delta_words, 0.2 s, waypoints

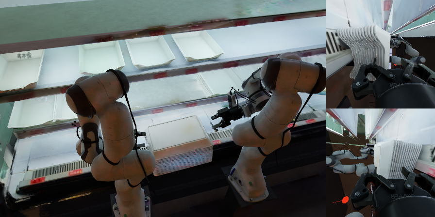R 275 928 910, -92 31 -25, 28 95 15, 86. L -97 944 806, 96 9 25, 9 -100 1, 88. Camera 1135, 0 67 74, 100 0 0

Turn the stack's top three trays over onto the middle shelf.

R left 16 down 6 near 18 tipnear 6 cw 1 tipleft 5 open 1 L right 0 close 1
